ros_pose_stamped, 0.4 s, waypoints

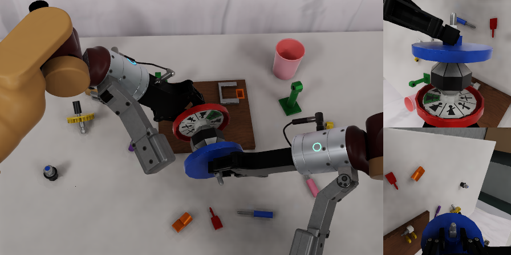R 447 -19 174, 21 76 -61, -11 64 76, 24. L 560 12 174, 12 -64 -76, -17 74 -65, 20. Camera 172 42 774, 51 -3 -86, -6 -100 0
right_pose: {position: {x: 0.4472, y: -0.0186, z: 0.1737}, orientation: {x: -0.005, y: 0.898, z: 0.423, w: 0.121}}
right_gripper: {position: 0.0239}
left_pose: {position: {x: 0.5600, y: 0.0116, z: 0.1740}, orientation: {x: -0.100, y: 0.932, z: -0.346, w: 0.028}}
left_gripper: {position: 0.0197}

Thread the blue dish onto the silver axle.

right_pose: {position: {x: 0.4485, y: -0.0192, z: 0.1739}, orientation: {x: -0.005, y: 0.898, z: 0.423, w: 0.121}}
right_gripper: {position: 0.0382}
left_pose: {position: {x: 0.5604, y: 0.0114, z: 0.1729}, orientation: {x: -0.100, y: 0.932, z: -0.346, w: 0.029}}
left_gripper: {position: 0.0000}
